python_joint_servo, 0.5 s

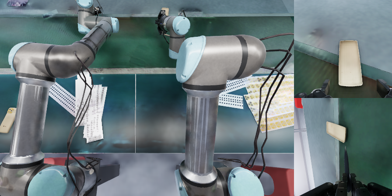R joints 93 -38 81 -187 -74 -88, 877 -58 101, 76 31 -57, -60 1 -80, 9. L joints 83 -20 42 -148 -71 156, 1011 404 38, 59 25 -77, 40 -92 0, 87. Camera 76 0 769, 39 1 -92, 1 -100 -1
right.servo_j([1.614, -0.657, 1.416, -3.263, -1.288, -1.529])
right.gripper.move(0.009)
left.servo_j([1.448, -0.356, 0.739, -2.581, -1.239, 2.721])
left.gripper.move(0.087)

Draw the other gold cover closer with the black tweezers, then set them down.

right.servo_j([1.898, -0.811, 1.826, -3.465, -1.655, -1.976])
right.gripper.move(0.000)
